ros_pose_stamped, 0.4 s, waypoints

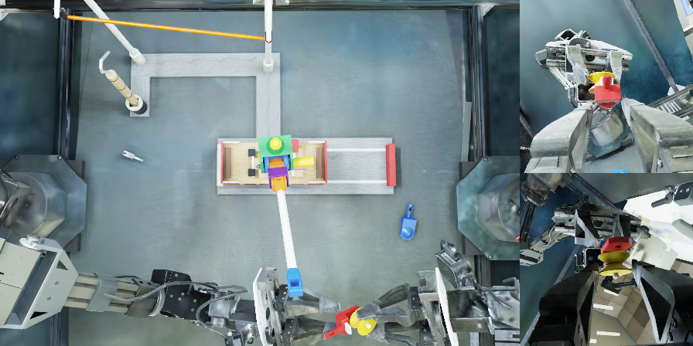R -163 -138 257, -13 89 -43, -75 -38 -54, 32. L -163 -96 230, -1 -94 35, -88 -16 -46, 25. Camera -3 4 857, 8 2 -100, 1 -100 -2
right_pose: {position: {x: -0.1627, y: -0.1382, z: 0.2569}, orientation: {x: -0.784, y: 0.320, z: 0.271, w: 0.458}}
right_gripper: {position: 0.0318}
left_pose: {position: {x: -0.1630, y: -0.0960, z: 0.2295}, orientation: {x: 0.286, y: -0.494, z: 0.705, w: 0.421}}
left_gripper: {position: 0.0253}

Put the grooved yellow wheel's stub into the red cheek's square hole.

right_pose: {position: {x: -0.1698, y: -0.1399, z: 0.2607}, orientation: {x: -0.781, y: 0.328, z: 0.264, w: 0.461}}
right_gripper: {position: 0.0000}
left_pose: {position: {x: -0.1629, y: -0.0960, z: 0.2294}, orientation: {x: 0.286, y: -0.494, z: 0.706, w: 0.420}}
left_gripper: {position: 0.0000}
